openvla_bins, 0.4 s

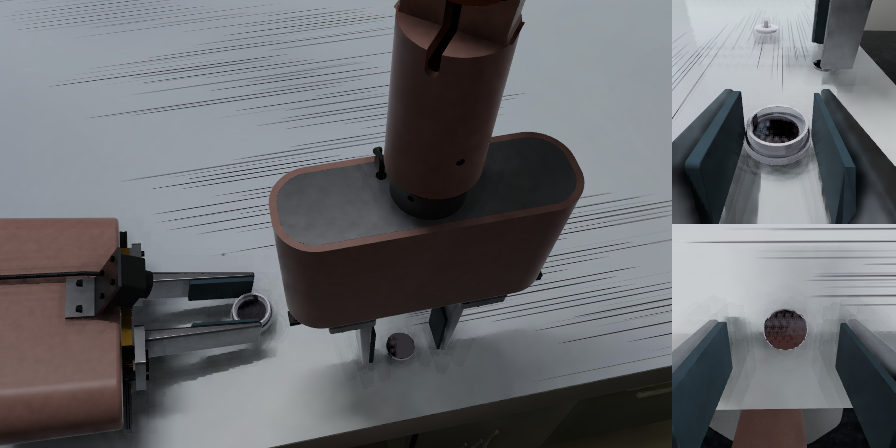R 43 72 447, 0 56 83, 98 -17 11, 43. L -66 57 458, 96 -3 29, 20 80 -57, 28. Camera 433, 0 -57 -82

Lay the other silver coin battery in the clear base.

129 130 133 128 129 127 116 128 128 128 128 128 128 84
